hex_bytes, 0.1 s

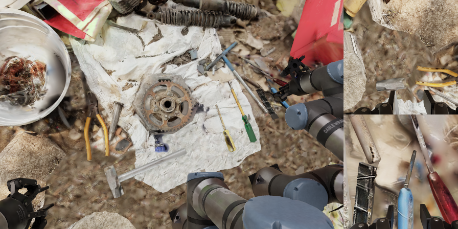R 624 875 209, 0 100 1, 77 0 64, 39. L -194 651 -136, 25 96 9, -27 -2 96, 42. Camera 899, 19 98 12, 98 -19 0

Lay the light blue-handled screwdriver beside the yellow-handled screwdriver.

80180180D8008008008E7800800800800800800850
